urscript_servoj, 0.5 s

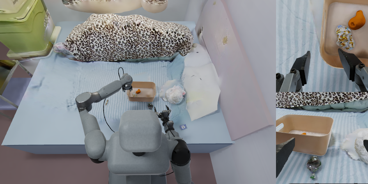R joints -101 77 33 126 11 -9 -5, 423 -197 218, 95 17 -26, 17 -99 0, 100. L joints -14 -65 58 -75 -146 29 -71, 610 98 156, 23 3 -97, 13 -99 0, 45. Camera -133 11 1383, 51 -1 -86, 0 -100 1
servoj([-1.7551, 1.3387, 0.5787, 2.1978, 0.1992, -0.1646, -0.0831]) # right
rq_move(0) # right
servoj([-0.2490, -1.1366, 1.0192, -1.3040, -2.5448, 0.5035, -1.2384]) # left
rq_move(140) # left

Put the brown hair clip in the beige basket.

servoj([-0.2454, -0.7330, 1.1405, -1.5640, -2.2089, 0.7025, -0.8153]) # left
rq_move(158) # left
